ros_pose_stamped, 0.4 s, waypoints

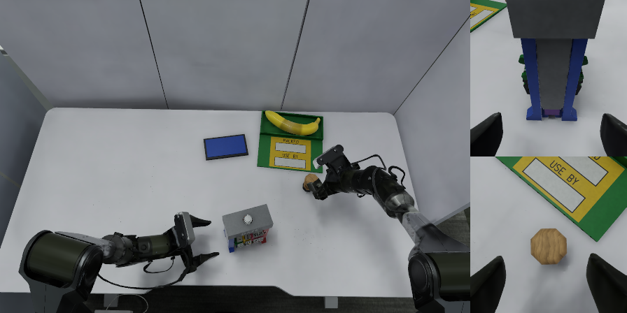R 396 -215 100, 39 32 -87, 62 -79 -1, 64. L 227 81 77, 27 -81 -51, -95 -31 0, 79. Camera 17 27 952, 46 0 -89, 3 -100 2
right_pose: {position: {x: 0.3963, y: -0.2148, z: 0.1000}, orientation: {x: -0.913, y: -0.314, z: -0.244, w: 0.089}}
right_gripper: {position: 0.0638}
left_pose: {position: {x: 0.2273, y: 0.0815, z: 0.0767}, orientation: {x: 0.706, y: -0.508, z: 0.398, w: 0.290}}
left_gripper: {position: 0.0789}

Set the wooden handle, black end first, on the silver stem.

right_pose: {position: {x: 0.4182, y: -0.1989, z: 0.0499}, orientation: {x: -0.914, y: -0.313, z: -0.242, w: 0.088}}
right_gripper: {position: 0.0627}
left_pose: {position: {x: 0.2271, y: 0.0812, z: 0.0770}, orientation: {x: 0.705, y: -0.509, z: 0.399, w: 0.291}}
left_gripper: {position: 0.0797}
